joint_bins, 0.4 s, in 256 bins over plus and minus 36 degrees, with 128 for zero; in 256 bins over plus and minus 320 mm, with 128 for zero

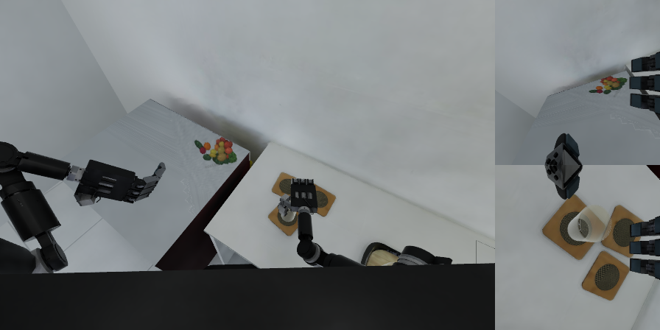R joints 108 -87 -119 -23 77 -52 -50, 464 -207 145, -20 2 -98, -65 74 15, 114, tips -110 -43 143, -160 -172 130, -136 -195 130, -108 -212 123. L joints -84 -62 -150 107 -76 -131 -26, 476 428 432, 90 31 -31, 30 -95 -9, 114, tips -112 41 144, -161 174 130, -136 197 129, -110 216 121. Torso joints 266. Base. Camera 43 -2 1058, 59 -1 -81, -2 -100 0

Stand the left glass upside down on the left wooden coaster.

115 131 139 93 134 135 101 255 128 128 128 128 128 128 128 128 128 128 128 128 128 128 128 128 128 128 128 255 128 128 128 128 128 128 128 128 128 128 128 128 128 128 128 128
